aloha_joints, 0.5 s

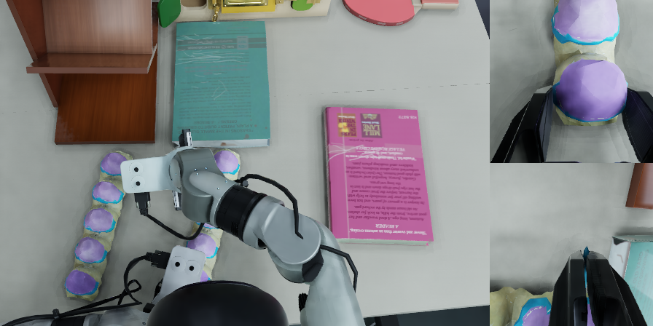R joints -97 -8 88 42 30 41 35, 387 61 38, 41 23 -88, 89 13 45, 3. L joints -39 42 -66 -42 -90 23 82, 214 33 12, 62 -19 -76, -30 -95 0, 45. Camera 17 -2 854, 42 -5 -91, -3 -100 5
[-0.683, 0.733, -1.155, -0.730, -1.574, 0.395, 1.425, 0.55, -1.694, -0.132, 1.538, 0.731, 0.519, 0.708, 0.609, 0.04]

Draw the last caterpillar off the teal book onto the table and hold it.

[-0.686, 0.731, -1.156, -0.727, -1.594, 0.399, 1.437, 0.48, -1.847, -0.314, 1.647, 0.493, 0.407, 0.420, 0.841, 0.00]
